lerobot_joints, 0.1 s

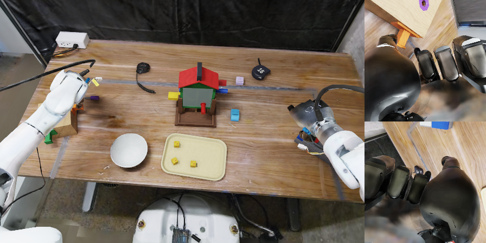R joints -106 -68 40 -148 -55 -12 42, 438 -325 239, 28 -22 -93, -96 -15 -26, 35, tips 3 -135 244, 3 -179 244, 13 -139 144, 30 -147 140, 45 -146 122. L joints 26 58 40 -95 62 11 -57, 600 457 93, -15 48 -86, 96 29 0, 39, tips -42 134 240, -42 182 240, -17 145 149, 0 151 138, 18 158 128. Camera 38 19 900, 52 2 -86, 4 -100 0
{"right_j1.pos": -105.7, "right_j2.pos": -68.4, "right_j3.pos": 39.6, "right_j4.pos": -148.0, "right_j5.pos": -54.9, "right_j6.pos": -11.6, "right_j7.pos": 42.1, "right_grip.pos": 37, "right_thumb_x.pos": 2.8, "right_thumb_y.pos": -135.0, "right_thumb_z.pos": 244.1, "right_index_x.pos": 3.1, "right_index_y.pos": -179.3, "right_index_z.pos": 244.3, "right_middle_x.pos": 12.8, "right_middle_y.pos": -139.4, "right_middle_z.pos": 143.8, "right_ring_x.pos": 29.6, "right_ring_y.pos": -146.9, "right_ring_z.pos": 139.5, "right_little_x.pos": 45.4, "right_little_y.pos": -145.9, "right_little_z.pos": 122.3, "left_j1.pos": 26.5, "left_j2.pos": 58.4, "left_j3.pos": 39.9, "left_j4.pos": -95.2, "left_j5.pos": 62.4, "left_j6.pos": 10.8, "left_j7.pos": -57.1, "left_grip.pos": 41, "left_thumb_x.pos": -42.4, "left_thumb_y.pos": 134.2, "left_thumb_z.pos": 239.7, "left_index_x.pos": -41.9, "left_index_y.pos": 182.1, "left_index_z.pos": 239.6, "left_middle_x.pos": -16.8, "left_middle_y.pos": 145.1, "left_middle_z.pos": 148.8, "left_ring_x.pos": -0.3, "left_ring_y.pos": 151.4, "left_ring_z.pos": 137.6, "left_little_x.pos": 18.2, "left_little_y.pos": 157.9, "left_little_z.pos": 127.7}

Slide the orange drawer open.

{"right_j1.pos": -105.7, "right_j2.pos": -68.4, "right_j3.pos": 39.6, "right_j4.pos": -148.0, "right_j5.pos": -54.9, "right_j6.pos": -11.6, "right_j7.pos": 42.1, "right_grip.pos": 38, "right_thumb_x.pos": 2.9, "right_thumb_y.pos": -135.5, "right_thumb_z.pos": 243.9, "right_index_x.pos": 3.2, "right_index_y.pos": -179.0, "right_index_z.pos": 244.2, "right_middle_x.pos": 12.8, "right_middle_y.pos": -139.4, "right_middle_z.pos": 143.8, "right_ring_x.pos": 29.6, "right_ring_y.pos": -146.9, "right_ring_z.pos": 139.5, "right_little_x.pos": 45.3, "right_little_y.pos": -146.0, "right_little_z.pos": 122.2, "left_j1.pos": 26.8, "left_j2.pos": 58.1, "left_j3.pos": 40.1, "left_j4.pos": -94.4, "left_j5.pos": 62.7, "left_j6.pos": 10.9, "left_j7.pos": -56.1, "left_grip.pos": 44, "left_thumb_x.pos": -42.4, "left_thumb_y.pos": 134.3, "left_thumb_z.pos": 239.7, "left_index_x.pos": -41.9, "left_index_y.pos": 182.0, "left_index_z.pos": 239.5, "left_middle_x.pos": -16.8, "left_middle_y.pos": 145.1, "left_middle_z.pos": 148.8, "left_ring_x.pos": -0.3, "left_ring_y.pos": 151.4, "left_ring_z.pos": 137.6, "left_little_x.pos": 18.1, "left_little_y.pos": 158.0, "left_little_z.pos": 127.6}
